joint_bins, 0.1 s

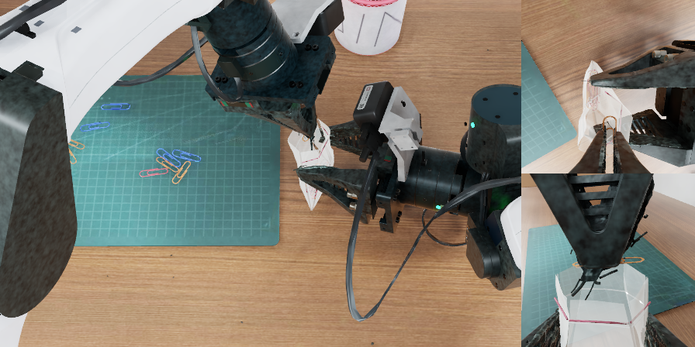R joints 13 123 40 63 -56 -15, 369 -16 70, 32 93 -19, 94 -33 -2, 48. L joints -27 122 107 -67 21 -7, 375 0 122, -5 -37 -93, -32 -87 37, 7. Camera -22 7 715, 50 5 -87, 4 -100 -3

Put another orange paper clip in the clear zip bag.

128 128 128 128 128 128 117 128 129 130 127 128 129 59
